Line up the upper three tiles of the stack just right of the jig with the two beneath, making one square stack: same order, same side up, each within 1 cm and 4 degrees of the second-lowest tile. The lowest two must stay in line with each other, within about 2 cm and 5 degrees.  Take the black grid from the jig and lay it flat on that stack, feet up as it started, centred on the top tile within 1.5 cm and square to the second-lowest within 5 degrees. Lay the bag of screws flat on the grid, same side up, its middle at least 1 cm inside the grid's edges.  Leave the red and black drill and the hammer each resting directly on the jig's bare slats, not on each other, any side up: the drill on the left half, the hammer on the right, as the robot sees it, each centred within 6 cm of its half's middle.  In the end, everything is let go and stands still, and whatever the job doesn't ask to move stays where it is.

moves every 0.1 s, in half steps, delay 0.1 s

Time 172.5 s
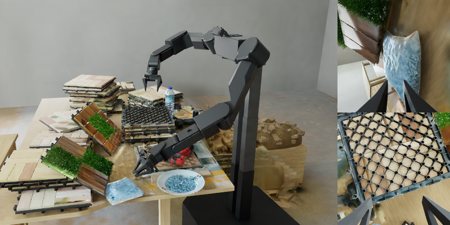C519 R474656786490587451402499519072e526579857 L457700609422549462542587525021e559632626

R500508443485498501500 L517474518512494502500
R500508439485496501500 L522470522514492503500
R500506437485496501500 L524466529518488504500
R499508441484498503500 L530466544521484505540
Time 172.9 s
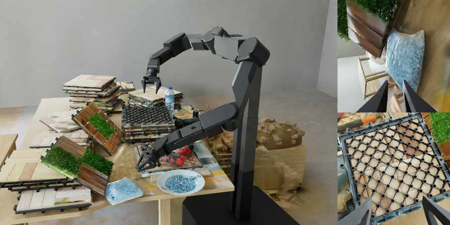C519 R472656776488581442402499519072e522582855 L461694610425551459539585534021e565632622

R499506441482498502500 L534466556525480506540
R503508442485498501500 L537470565529478508540
R498508438485500501500 L537472565529478508535
R499508441482498502500 L538470563529478508523
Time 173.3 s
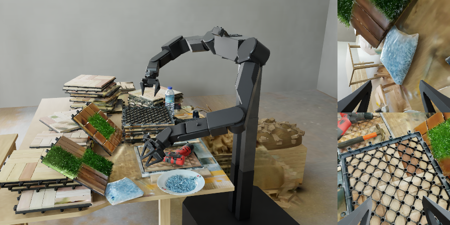C519 R470656765485573433402499521072e518587851 L469689618431556454529579554074e573635620

R499508441482498502500 L538470561530476506509
R495510446485500501500 L538470563530476506500
R493510445485500501500e484544478 L534470568531478508500
R488512447487502502500e487546477 L535472571531478508500
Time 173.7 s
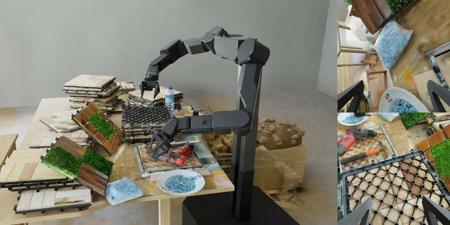C519 R469656752485563424402499519072e514593847 L478683624440563451514569571089e579640622

R487514449484504503500 L533474578534478507500
R487510449484502503500 L533480583534478507500
R489512452485502501500 L535484577531478508500
R487514449485502501500 L541500579531478508500
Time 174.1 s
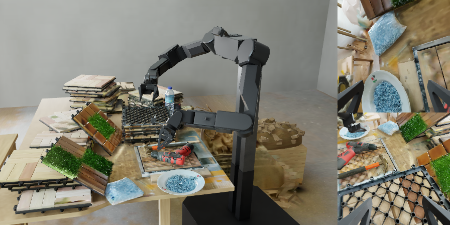C519 R467656742482553417402499520072e511600842 L486679634447570452495555584089e584646627

R487514449487502502500 L545510579532478506500
R487514451487502502500 L548516577530478506500
R489512452485502501500 L547514573530476506500
R492516474492504499500 L528510554520486503500
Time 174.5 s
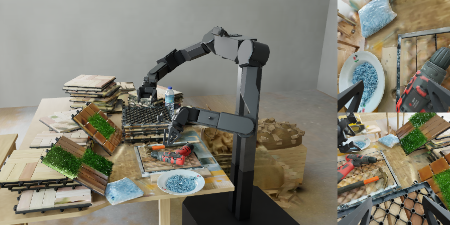C519 R465656731481543412402499521072e508606836 L496681646453577456477538590089e589654636

R493516477494504500500 L527508551520486504500
R489512471491502501500 L537510553523478506500
R492512474494502500500 L530514554520488503500
R494512473494502500500e498530480 L531514557520488503500
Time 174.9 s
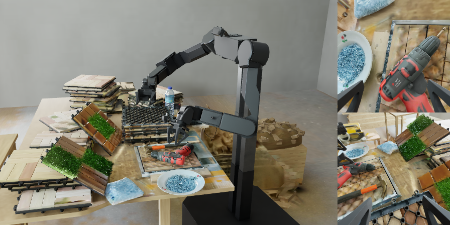C519 R463657725480537409402500522072e506610832 L503684653457581460464526590089e593659645

R493510477491502501500 L536508550523478506500
R494512481494502500500 L531510553520486503500
R499514483498500499500 L530512550518490502500
R495512490497502501500 L524504535517486506500
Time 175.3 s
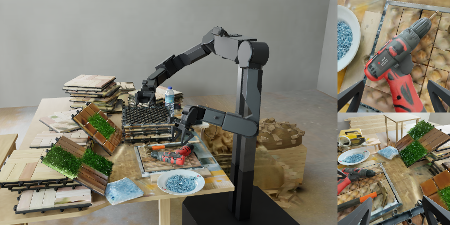C519 R463657720479532408402500522072e506614829 L509687660461585465454515587089e597663653

R494512487496502501500 L526506542518486504500e528520562
R497512489 L523506539515490501500e526518561
R497512495 L511502529512494502500
R497510497 L510500520508494503500
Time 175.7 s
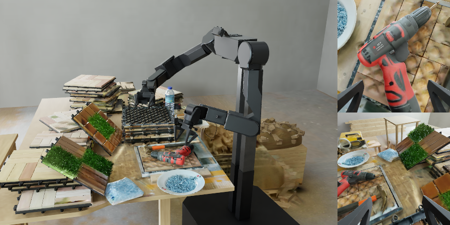C519 R462657718479530407402500522072e505615827 L514688665462587468446507584089e601666661

R497510495498502499500 L510500520508494503500
R498510493 L512502527510494501500
R498512493 L513502525510494501500e518510546
R497512495498502499500 L509500522509494503500e519510549
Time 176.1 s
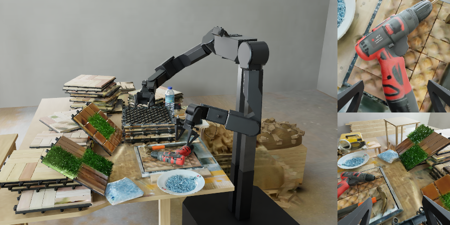C519 R462657717479529407403500522072e505616826 L515689667463588469443505582089e603667664

R497512495 L513504525512492502500
R499512497 L509500518508496503500
R498512499 L502496513
R500512500 L502498513
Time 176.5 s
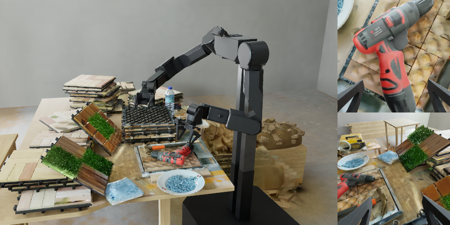C519 R462657716478527406403500523072e505617825 L517690669464589471440502580089e606668669

R500510500 L500498513
R500510500 L502498513
R500508500 L502498513
R498504499 L502498513
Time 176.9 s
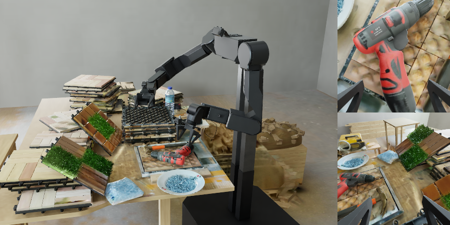C519 R462658716478528406403500523072e505617825 L517689669463589471440501580089e606668670

L501498509
hold
hold
hold
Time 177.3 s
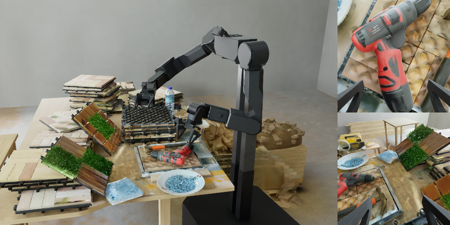C519 R461658716478528407403500523072e505617825 L517689671463589472440500580089e606668671

hold
L496516494501494498500
L491532489500490500500
L488552485501488496500
L489562482500486494500
L487562481500484494500
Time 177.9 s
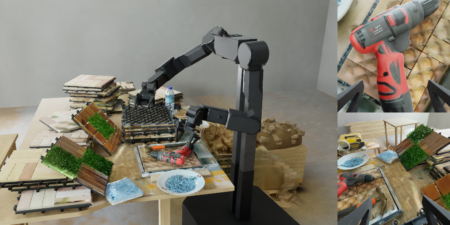C519 R461658716478528407403500523072e505617825 L516694668464588470434498575089e605668673

L485558482501486496500
L480546483501488496500
L485538482499490496500
L484522490499494497460e477498486
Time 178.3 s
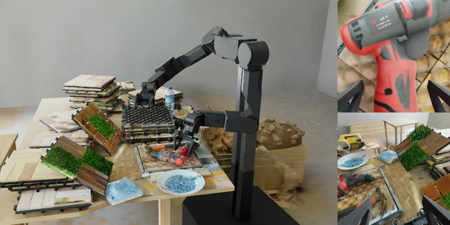C519 R461658716478528407403500523072e505617825 L515704665468589467427499568089e604668676

L491510497499498497460e482498484
L488502498498504499460
L491502497498504499460
L491502497498504499460
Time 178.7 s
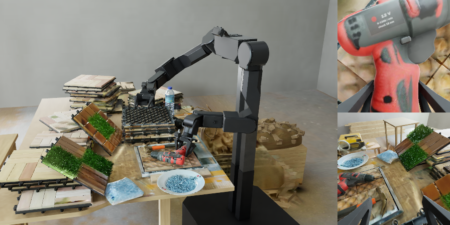C519 R461658716478528407403500523072e505617825 L514705665470589467424498565057e602668676

L491502497498504499460
L491502497
L494502498
L497502497
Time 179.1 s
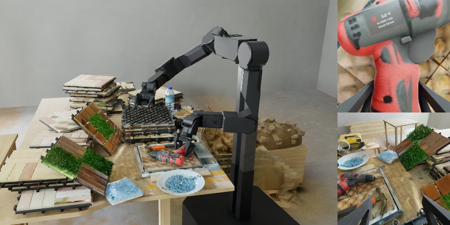C519 R461658716478528407403500523072e505617825 L513705665469589467425498566057e601668675

hold
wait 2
L501480498500508500490
L501458498500516500490
L500432494497520503490
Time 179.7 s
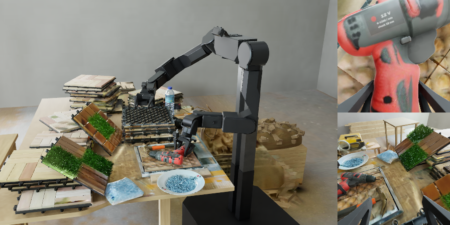C519 R461658716478528407403500523072e505617825 L513705666470590469428500570058e601668673

L493408496497520509490
L487402496496518513490
L482402492495516515490
L477422492496508518490
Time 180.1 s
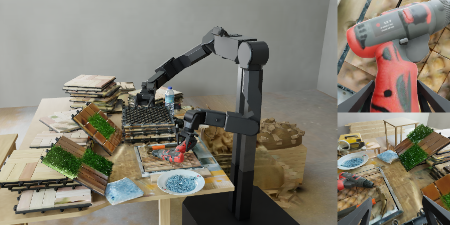C519 R461658716478528407403500523072e505617825 L516697666471592475439503579058e603667666

L473438493496502520490
L479452495499500516490
L481456494497498514490
L481456494497498514490
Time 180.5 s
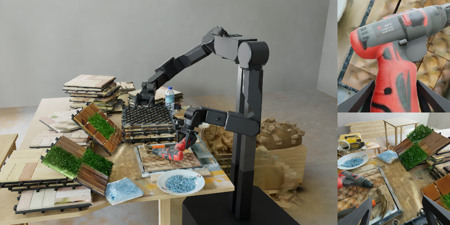C519 R461658716478528407403500523072e505617825 L516694666469592475442502581058e602667664

L481456494497498514490
L483464494498498512490
L489478496499500508490
L496492499
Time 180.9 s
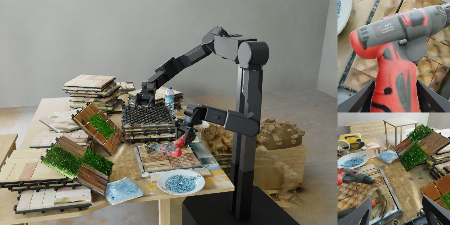C519 R461658716478528407403500523072e505617825 L513689666464590475442500581058e602666663

hold
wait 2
L492486480492504499490
L484474461482508498490
L467456434471512499490
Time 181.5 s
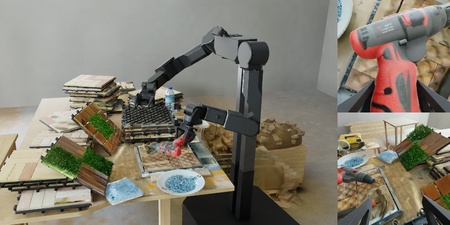C519 R461658716478528407403500523072e505617825 L513688664464589473443502582058e601666662

L460448423465516497490
L460450423463516496490e468478445
L465456423464516494490e477478450
L469464422468514494490
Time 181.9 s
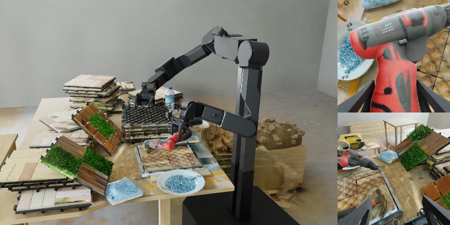C519 R461658716478528407403500523072e505617825 L505677651460581458454522586058e594662650

L469460409465512492490
L467462409464512494490
L467468422466512495490e484472454
L480486447477506492490e492486480
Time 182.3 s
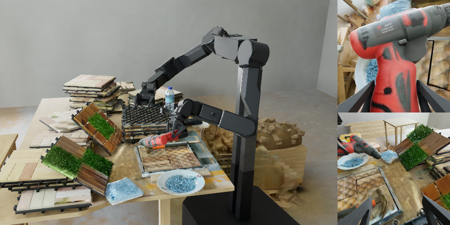C519 R461658716478528407403500523072e505617825 L498668637456571445466543583058e591656640

L484496442479504493490
L475494424470510494490
L470492408462510494490
L472498408460510493490
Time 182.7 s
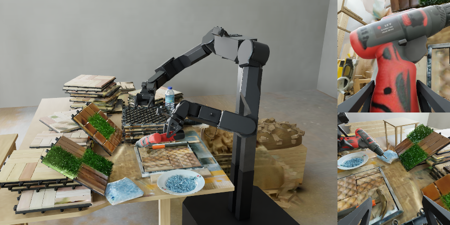C519 R461658716478528407403500523072e505617825 L493665628452561438475558577058e589653634

L473508417465512492490
L475512418465510490490
L475506411463508490490e492470466
L474500407463510492490
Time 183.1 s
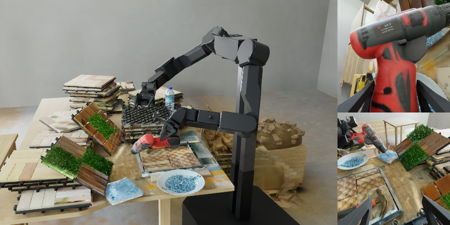C519 R461658716478528407403500523072e505617825 L486666616444547431486577563058e588647627

L476500408464508494490
L477502404465508492490
L477504406465508492490
L477500404462506494490
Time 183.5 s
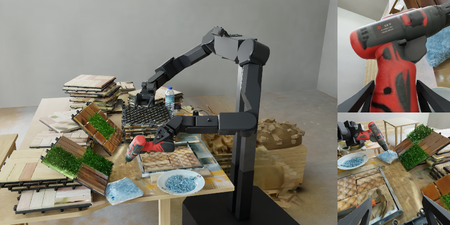C519 R461658716478528407403500523072e505617825 L479666604436531430496590544058e586642622

L474502413466502493490
L474502422466498493490
L486500442480496496490
L484504459486494497490
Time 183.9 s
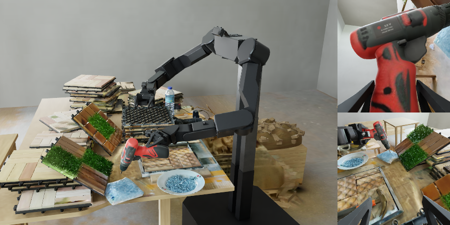C519 R461658716478528407403500523072e505617825 L473666594432518429502597523058e581638619

L478506471484496499490
L482502473488494498490
L482500477490494499490
L482496477487496500490
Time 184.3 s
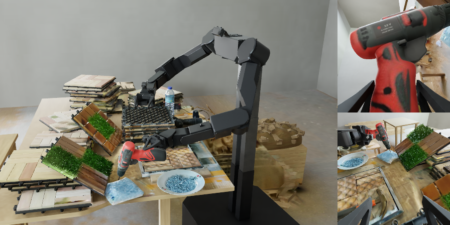C519 R461658716478528407403500523072e505617825 L470668591432513428505599514058e576637620

L480498477489494501490
L488494479491494501490
L490496480493494502490
L488494479491494501490
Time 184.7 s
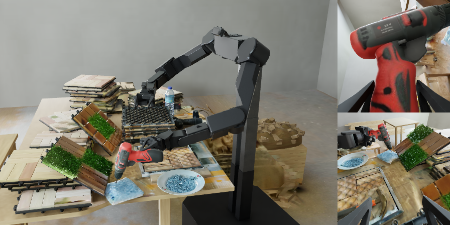C519 R461658716478528407403500523072e505617825 L467669590431510428506600508058e572636621

L484494480489494501490
L484492480491496501490
L491492482496496501490
L500492481497494501490
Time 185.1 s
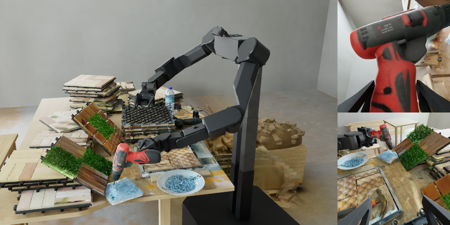C519 R461658716478528407403500523072e505617825 L464669590431507428507600503058e569636623

L500490481497494503490
L500490481497494503490
L500490481497494503490
L499488485497496503490
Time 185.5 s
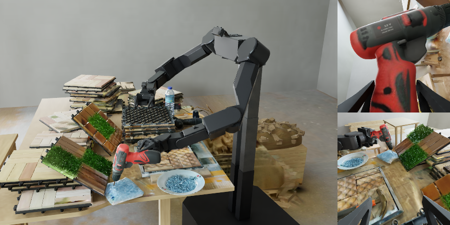C519 R461658716478528407403500523072e505617825 L464670589431507428507600503058e569636623

L497490489
L500494494
L501498496
hold
